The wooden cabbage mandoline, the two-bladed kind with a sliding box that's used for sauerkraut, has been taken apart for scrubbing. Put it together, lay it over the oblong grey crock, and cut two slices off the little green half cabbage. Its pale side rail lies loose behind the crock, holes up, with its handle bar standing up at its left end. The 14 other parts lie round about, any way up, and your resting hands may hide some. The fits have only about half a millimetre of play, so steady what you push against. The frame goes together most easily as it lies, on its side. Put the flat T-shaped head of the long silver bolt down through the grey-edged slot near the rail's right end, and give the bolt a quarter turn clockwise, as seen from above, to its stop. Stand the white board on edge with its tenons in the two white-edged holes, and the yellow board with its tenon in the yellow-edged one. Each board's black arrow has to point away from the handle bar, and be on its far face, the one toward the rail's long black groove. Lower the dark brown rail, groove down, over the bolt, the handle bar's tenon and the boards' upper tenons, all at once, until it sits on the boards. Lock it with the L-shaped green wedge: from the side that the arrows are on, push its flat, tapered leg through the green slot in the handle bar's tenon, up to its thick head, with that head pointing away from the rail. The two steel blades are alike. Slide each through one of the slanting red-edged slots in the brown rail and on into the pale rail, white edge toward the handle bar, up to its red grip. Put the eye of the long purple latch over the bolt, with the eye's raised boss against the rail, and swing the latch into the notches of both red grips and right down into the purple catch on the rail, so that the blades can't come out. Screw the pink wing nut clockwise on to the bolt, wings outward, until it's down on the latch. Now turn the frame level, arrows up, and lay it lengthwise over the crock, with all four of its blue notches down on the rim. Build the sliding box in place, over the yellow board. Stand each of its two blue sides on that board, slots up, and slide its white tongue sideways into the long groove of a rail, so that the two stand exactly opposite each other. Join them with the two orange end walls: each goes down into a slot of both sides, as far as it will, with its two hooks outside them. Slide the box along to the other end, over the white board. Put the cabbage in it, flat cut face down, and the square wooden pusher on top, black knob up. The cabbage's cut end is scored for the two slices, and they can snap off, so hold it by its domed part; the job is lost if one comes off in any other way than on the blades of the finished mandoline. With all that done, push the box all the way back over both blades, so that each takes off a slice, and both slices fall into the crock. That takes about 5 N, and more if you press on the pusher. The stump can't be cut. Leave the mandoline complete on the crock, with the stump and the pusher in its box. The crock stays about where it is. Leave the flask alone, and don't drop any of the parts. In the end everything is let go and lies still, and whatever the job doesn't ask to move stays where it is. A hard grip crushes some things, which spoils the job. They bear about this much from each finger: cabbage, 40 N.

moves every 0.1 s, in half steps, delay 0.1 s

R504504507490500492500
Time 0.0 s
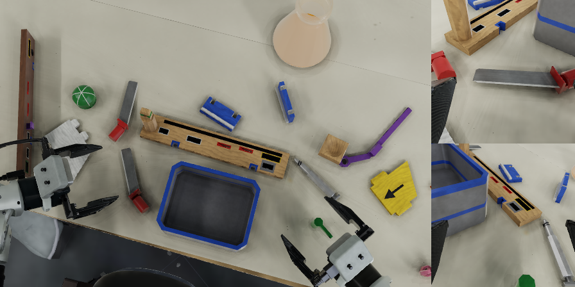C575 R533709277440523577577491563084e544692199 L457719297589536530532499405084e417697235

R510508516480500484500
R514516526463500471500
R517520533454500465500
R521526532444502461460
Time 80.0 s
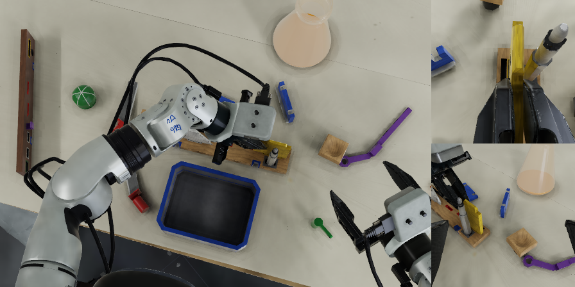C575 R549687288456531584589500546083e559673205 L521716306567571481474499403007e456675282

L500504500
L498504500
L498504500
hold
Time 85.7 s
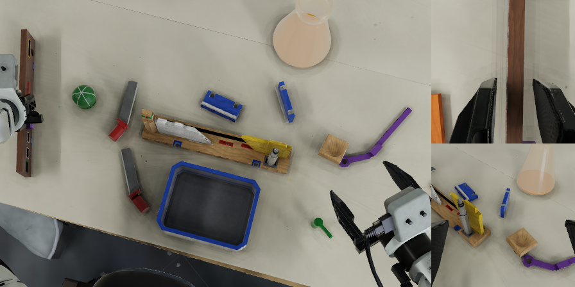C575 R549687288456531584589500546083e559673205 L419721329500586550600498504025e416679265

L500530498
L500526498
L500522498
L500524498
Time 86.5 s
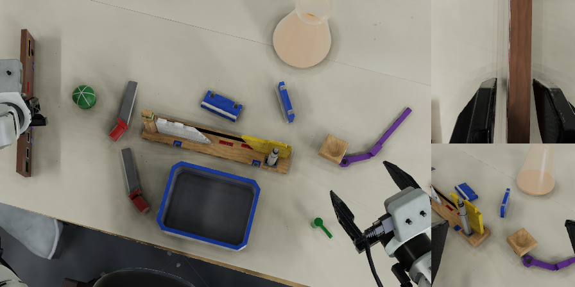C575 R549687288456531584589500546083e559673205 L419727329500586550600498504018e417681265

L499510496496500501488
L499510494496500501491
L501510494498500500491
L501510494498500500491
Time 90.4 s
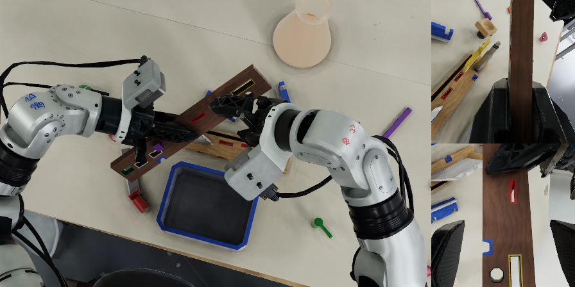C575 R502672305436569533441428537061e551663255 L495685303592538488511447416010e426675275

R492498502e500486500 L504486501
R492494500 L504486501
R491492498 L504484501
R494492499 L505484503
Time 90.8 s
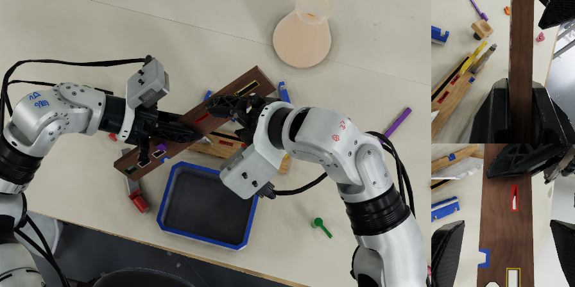C575 R502674305438571533439430536061e550661255 L495685303592538487510447416010e427675276

R494492499 L504486501
R496496501 L502490502
L500496500
L500496500
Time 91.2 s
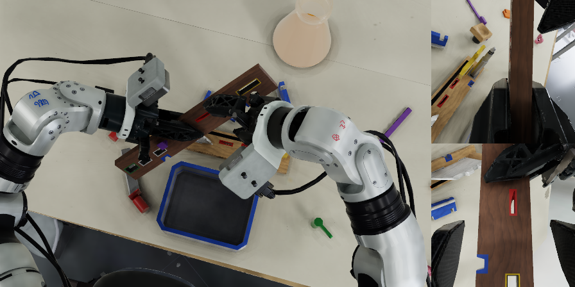C575 R501673305437570533439429535061e550661255 L496683303592537487509448415010e427674276

hold
hold
hold
R489510506
R482520510498502502500
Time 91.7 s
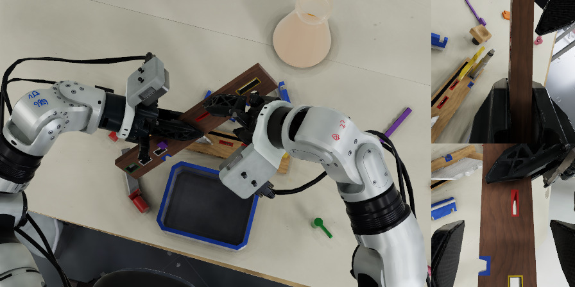C575 R501673305437570533439429535061e550661255 L496683303592536487509448415010e427674276

R486520511
R490520512
R490522510
R490522510
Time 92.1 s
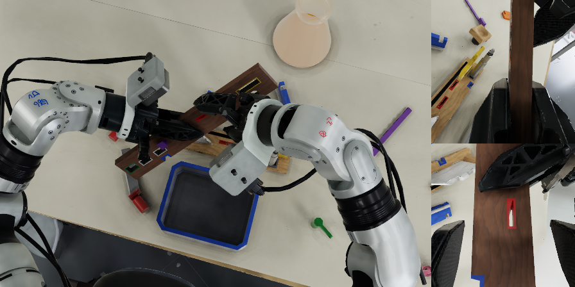C575 R498675307436569533440428535061e549662257 L496683303592536487509448415010e427674276

R494520510
R493518508
R493518508
R493518508
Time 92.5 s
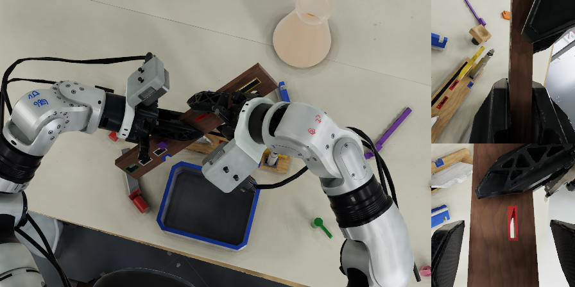C575 R496677308436569533440428535061e547663258 L496683303592536487509448415010e427674276

R495518505
R499514504500502498460
R500508502500502498460
R500506502500502498460
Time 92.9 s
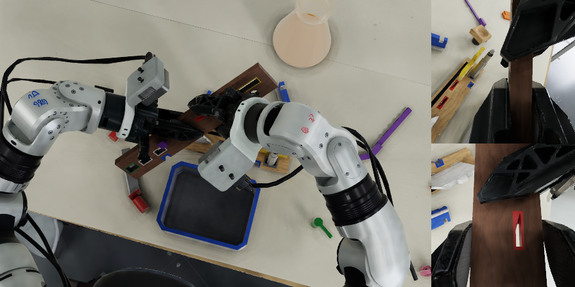C575 R495679309436570533440429536045e547664258 L496683303592536487509448415010e427674276

R498502500500502500460
R498502500500502500460
R498502500500500500460
hold
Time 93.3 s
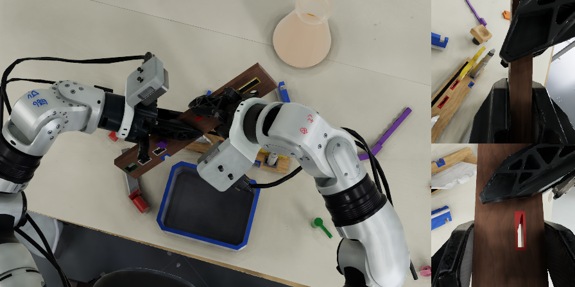C575 R495679309437570533440429536044e547664258 L496683303592536488509448415010e427674276

hold
hold
hold
L502500500500500500515
L502500500500500500515
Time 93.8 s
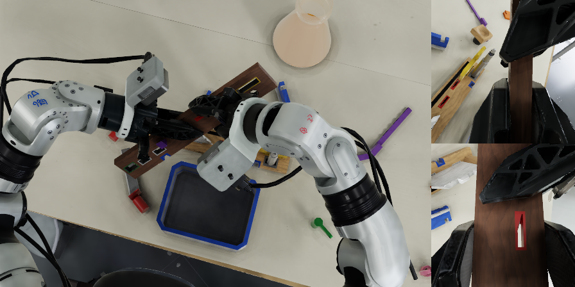C575 R495680309437570533440429536043e546664258 L496683303592536488509448415011e427674276

L490496500500500500511
R504500501 L476494503
R504500501 L459486507
L447482509
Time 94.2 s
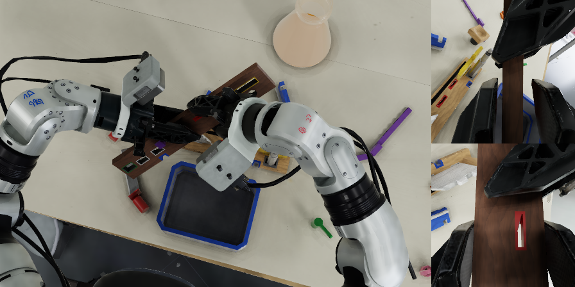C575 R494680309436570533440429536043e546664258 L494681303593535486507448415024e426673276

R506508501491510504490 L437482512
R508516500479520509490 L433480512
R515526501462534514490 L438492517512500510500
R521534502451544519490 L443506521522504516500
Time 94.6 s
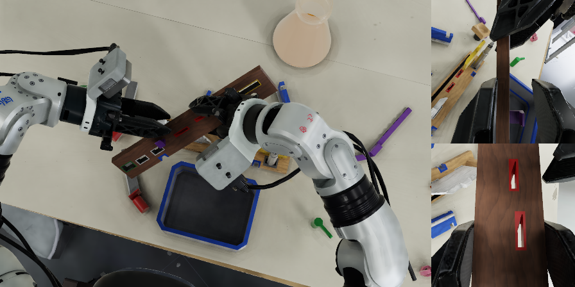C575 R495682309437571532445430546043e547665258 L484677304593536487507449414024e421669273

R521538502443548522490 L430536534541508528500
R520538500443550522490 L412560539552510534500
R518538500443550522490 L407576543557512537500
R516540499442550525490 L410580540555512537500
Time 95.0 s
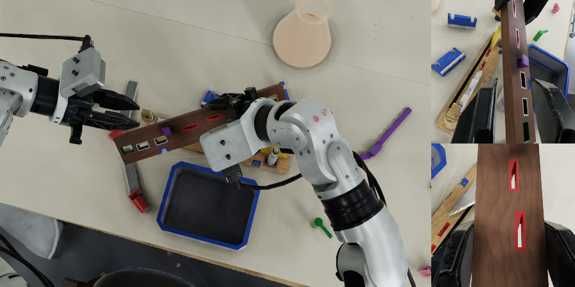C575 R499689309437573527471445579043e547668257 L472682309586550491506472404024e417665270

R514540499442548525490 L430568534545508529500
R516540501442550525490 L446556526533506521500
R515536503447548522490 L469532517517500513500
R515534503449546521490 L480516512508498507500
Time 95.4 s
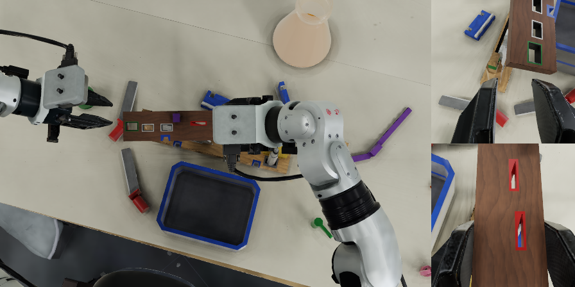C575 R502696309434572521504475597043e546671257 L462693313578563499502497400024e414667267

R511528502461536517490 L489510506
R509524502470526513490 L491508504
R502514502485514507490e500494502 L491508504
R500504500493506506490e502492502 L491508504
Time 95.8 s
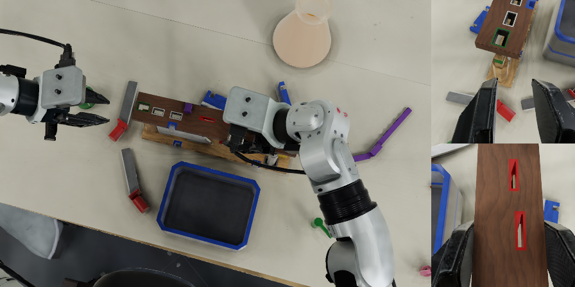C575 R505702310432571519525498597043e545672257 L461693314577564501501499400024e414667267

R497500497 L493506504
R498496500 L496504501
R500494500 L496502501
R500494500
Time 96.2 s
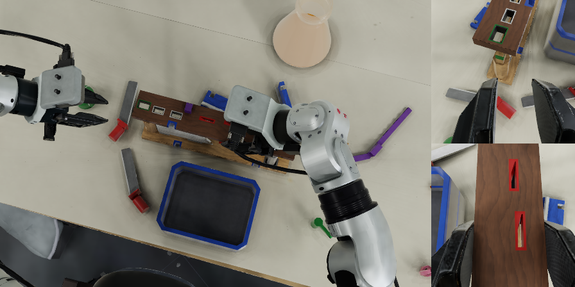C575 R504702309431570519527501596043e545672257 L460694314576565501502499400024e414668267

R500496500
hold
hold
hold
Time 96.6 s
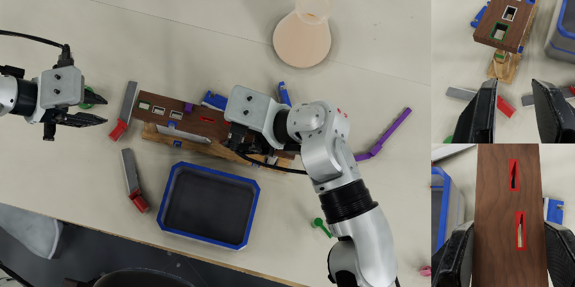C575 R504702309431570519527501596043e545672257 L460694314576565501503499400024e414667267

R502502500500498498490
R503506497499496496490
R504510499
R504514501
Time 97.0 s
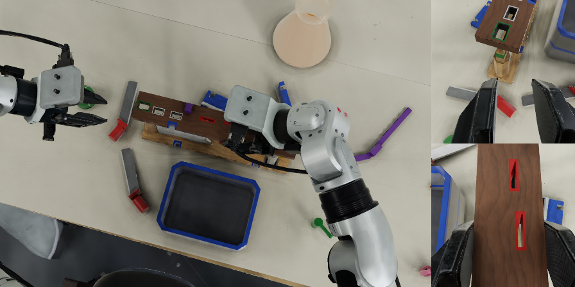C575 R504702309432571518526500597043e545671257 L460694314576565501503499400024e414667267

R504510501
R500508500
R498508498
R498506498
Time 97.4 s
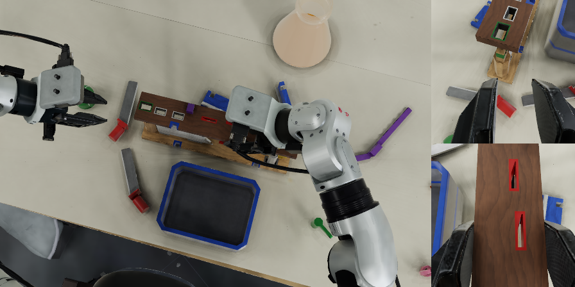C575 R505703310432571518525500597043e545671257 L460694314576565501503499400024e414667267

R498506498
R498506498
R500506498
R500506498
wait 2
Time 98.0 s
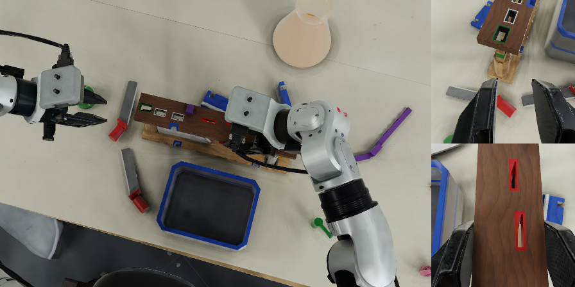C575 R505703310432571518525500597043e545672257 L460694314576565501503499400024e414667267

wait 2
R500502498
R500504498
R498504498
R500504500
R500504500
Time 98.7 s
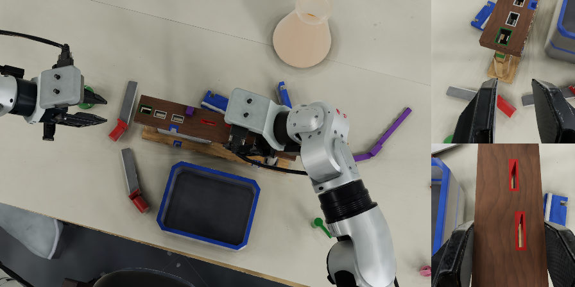C575 R505704309432571517525501597043e545672257 L460694314576565501503499400024e414667267

R498504500
R498504500
R498506500
R500506502
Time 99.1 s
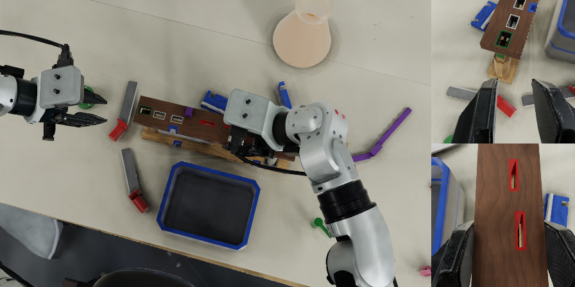C575 R505705309432571517525501597043e545672257 L460694314576565501503499400024e414667267

R500506502
R500506502
R500504502
R500508502
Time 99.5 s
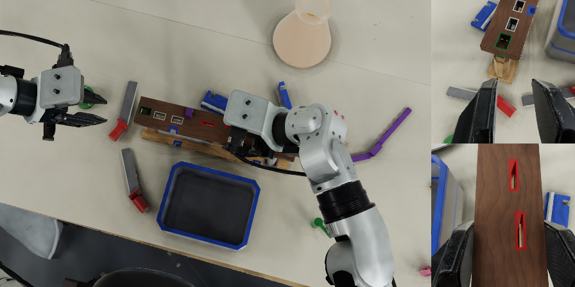C575 R505706309432571517525501597043e545673257 L460694314576565501503499400024e414667267

R500510502
R500512500
R500514500
R500516500
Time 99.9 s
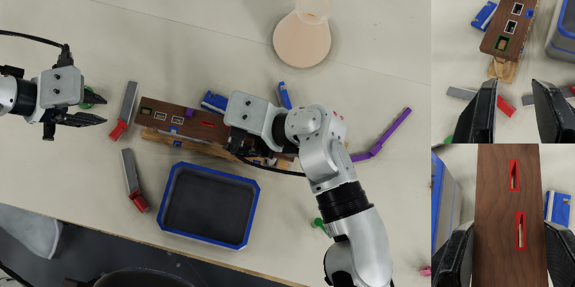C575 R505708309432571518525500597043e544674257 L460694314576565501503499400024e414667267

R500512500
R500512500
R500512500
R500514500
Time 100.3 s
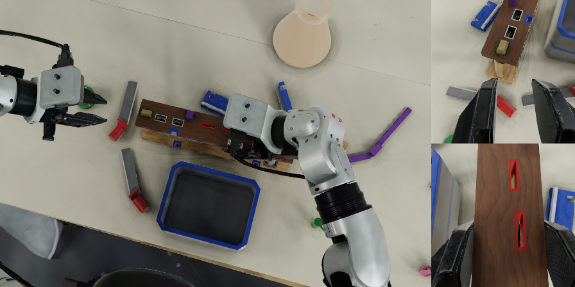C575 R505710309432571517525501597043e544675257 L460694314576565501503499400024e414667267

R500514500
R500514502
R500514502
R500508500
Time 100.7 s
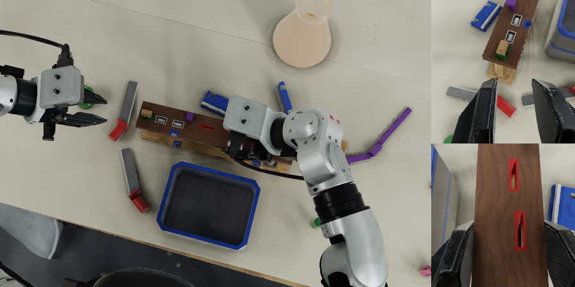C575 R505712309432571517525500597043e544676257 L460694314576565501503499400024e414667267

R500504500
R500504498
R500504498
R500504498
R500504498
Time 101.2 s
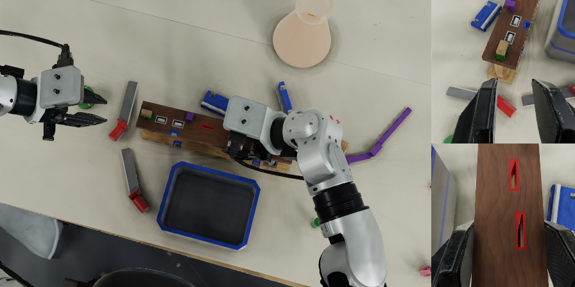C575 R504713309432571518525500597043e543676257 L460694314576565501503499400024e414667267

R502504498
R502504498
R502504500
R502504500
R502504498
R502504498
hold
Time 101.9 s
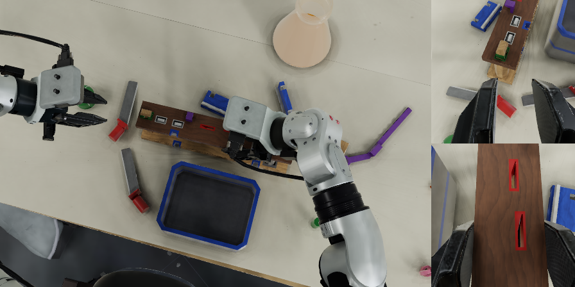C575 R504713310432571518525499597043e543676257 L460694314576565501503499400024e414667267

R502504500500502500516
R502504500500502500516
R502504498500502500513
hold
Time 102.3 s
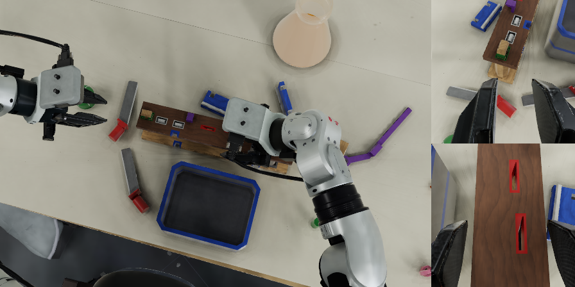C575 R504713309432571518525499597057e543676257 L460694314576565501503499400024e414667267

hold
R505498503
R505498503
R510492500
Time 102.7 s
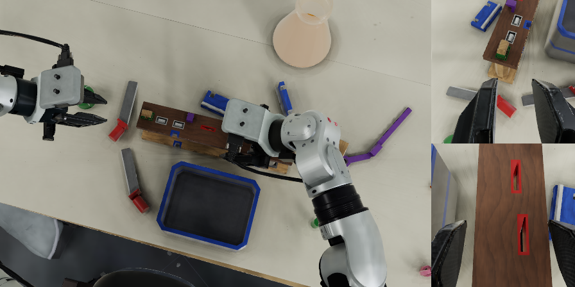C575 R504713309432571518525499597058e544676256 L460694314576565501503499400024e414667267

R513484495498500500500
R519472494
R521462493
R523452495505496503500
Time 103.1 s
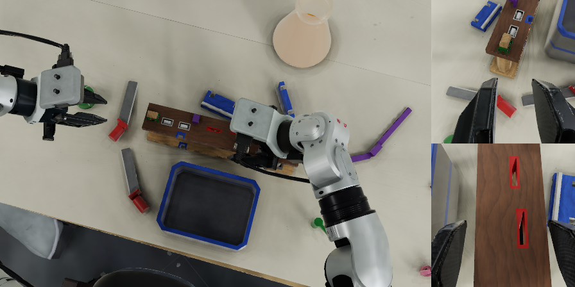C575 R508712308433572517527502596058e546675255 L460694314576565501503499400024e414667267

R523446495505496503500
R518434490506502507500
R515426483504506509500
R529434455499524513471
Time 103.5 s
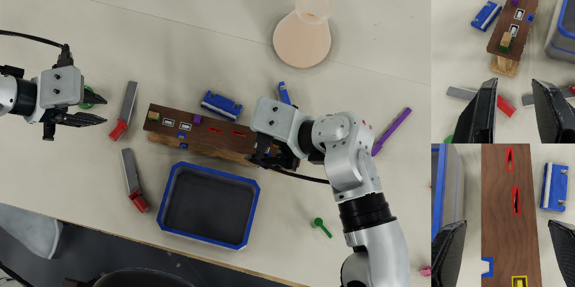C575 R515705306433572519529502596058e551672251 L460694314576565501503499400024e414667267

R548452430495538515471
R561474411494546510484
R559482412497546503500
R561500413497544488500
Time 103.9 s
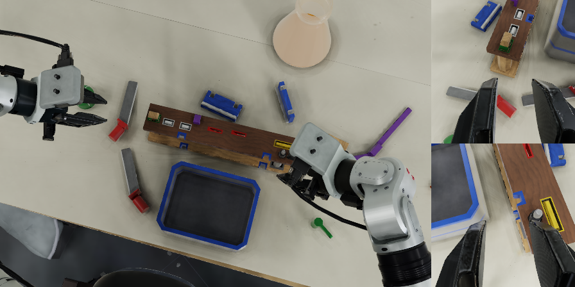C575 R527702292438572531554511584030e560669235 L460694314576565501503499400024e414667267

R568510416497542478500
R559526430498530470500e503440418
R556534447500522463500e496450444
R531534481505510474500
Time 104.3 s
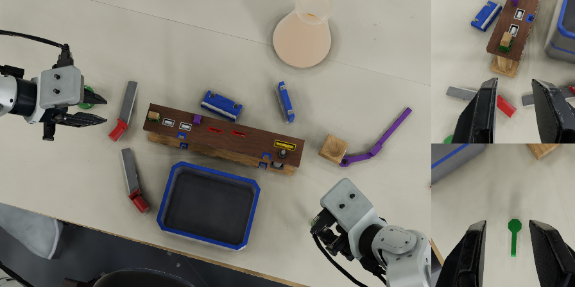C575 R541710274460584537575508565030e563662216 L460694314576565501503499400024e414667267

R513534501507504484500
R505518513507500492500
R500514502
hold
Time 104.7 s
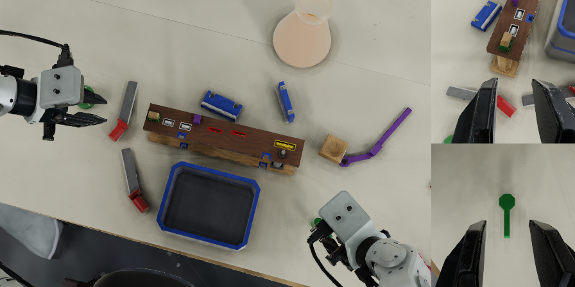C575 R544715272469587539578500563030e563661214 L460694314576565501503499400024e414667267

R501498504
R499498504
R499498506
R499496506
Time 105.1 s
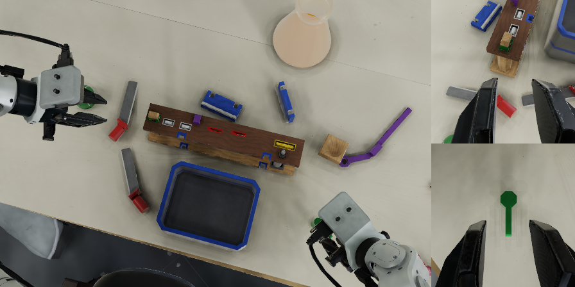C575 R544716272469587538578500563030e563661214 L460694314576565501503499400024e414667267

R501498504
hold
hold
hold
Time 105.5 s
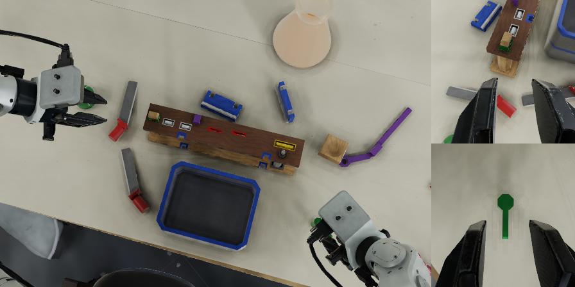C575 R544715272469587539578499563030e563661214 L460694314576565501503499400024e414667267

hold
R495510503
R490522508502502500500
R493520506
R496522501
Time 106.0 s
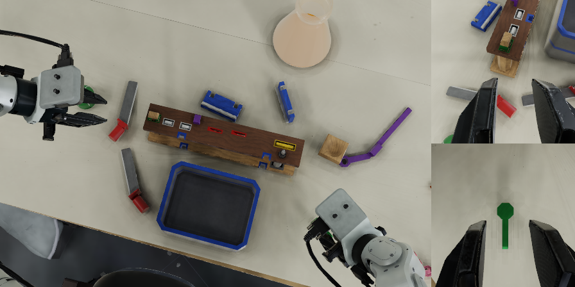C575 R543717274469586541578499563030e563664215 L460694314576565501503499400024e414667267

R495520503
R493520506
R498516500
R498514500
